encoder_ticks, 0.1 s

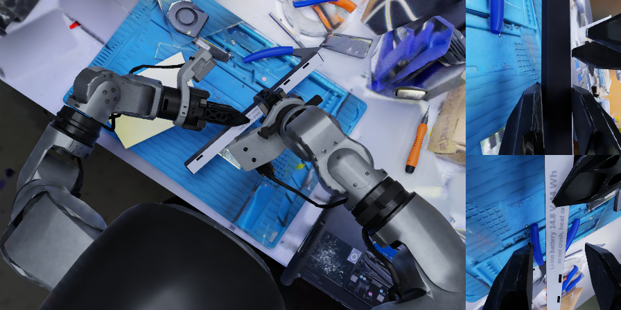R joints -75 -29 75 -1 -26 4 51, 282 62 99, 24 44 -87, 21 85 48, 41. L joints -10 35 8 0 -69 68 -25, 250 91 73, 42 -84 -35, -19 -46 87, 22. Camera 104 9 752, 13 9 -99, 55 -83 0
1192,1714,2899,2033,1750,2095,2630,41,1938,2449,2141,2046,1260,2817,1762,22

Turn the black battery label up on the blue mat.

1198,1740,2913,2095,1741,2061,2594,40,1931,2440,2133,2042,1253,2820,1759,0
